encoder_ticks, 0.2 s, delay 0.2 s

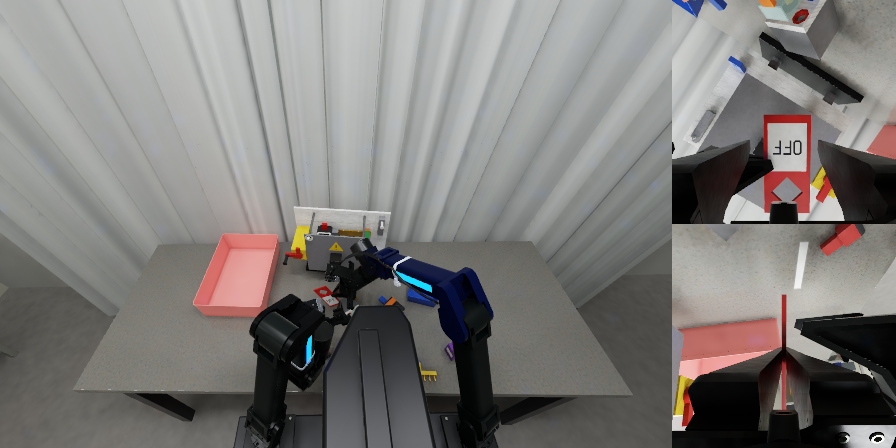R joints 31 121 89 -35 -33 -45, 355 86 197, -3 67 -74, -99 8 11, 4. L joints -35 111 12 81 -20 -39, 327 96 168, 92 -21 -32, 2 85 -52, 61. Camera -105 74 996, 70 1 -72, -1 -100 -1
2402,3421,3059,1649,1677,1531,4,1652,3312,2189,2964,1818,1602,61

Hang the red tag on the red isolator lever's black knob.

2402,3421,3059,1649,1677,1531,0,1668,3336,2219,2956,1837,1609,62
